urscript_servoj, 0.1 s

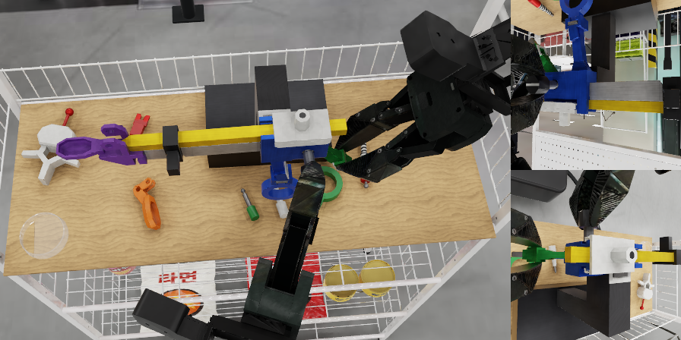R joints -89 -36 119 -68 -61 1 52, 546 -93 143, -2 66 -75, 100 2 -1, 18. L joints -18 25 -73 -110 112 -52 5, 502 -44 191, 93 -37 -3, 3 -1 100, 21. Camera 239 38 774, 43 -3 -90, -8 -100 0
servoj([-1.5596, -0.6202, 2.0821, -1.1793, -1.0639, 0.0108, 0.9078]) # right
rq_move(207) # right
servoj([-0.3203, 0.4296, -1.2778, -1.9253, 1.9529, -0.9147, 0.0880]) # left
rq_move(197) # left

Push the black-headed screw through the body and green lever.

servoj([-1.5594, -0.6185, 2.0819, -1.1771, -1.0645, 0.0106, 0.9096]) # right
rq_move(255) # right
servoj([-0.3852, 0.4411, -1.3416, -1.9213, 1.8322, -0.9510, 0.2574]) # left
rq_move(255) # left
